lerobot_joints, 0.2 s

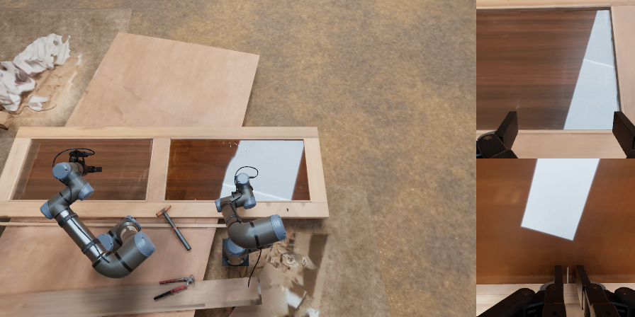R joints -74 -82 -145 -43 90 16, 333 -401 18, -1 0 -100, 0 -100 0, 15. L joints -45 -53 -112 -85 71 41, 367 419 392, 46 0 -89, -1 -100 0, 87. Camera -373 -358 1977, 45 -1 -89, 0 -100 1
{"right_j1.pos": -73.8, "right_j2.pos": -82.4, "right_j3.pos": -144.6, "right_j4.pos": -43.1, "right_j5.pos": 90.2, "right_j6.pos": 15.5, "right_grip.pos": 17, "left_j1.pos": -45.2, "left_j2.pos": -53.1, "left_j3.pos": -111.8, "left_j4.pos": -85.0, "left_j5.pos": 71.4, "left_j6.pos": 40.9, "left_grip.pos": 99}

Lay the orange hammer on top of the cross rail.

{"right_j1.pos": -73.9, "right_j2.pos": -80.5, "right_j3.pos": -142.8, "right_j4.pos": -46.8, "right_j5.pos": 90.2, "right_j6.pos": 15.4, "right_grip.pos": 65, "left_j1.pos": -45.2, "left_j2.pos": -53.1, "left_j3.pos": -111.8, "left_j4.pos": -85.0, "left_j5.pos": 71.4, "left_j6.pos": 40.9, "left_grip.pos": 100}
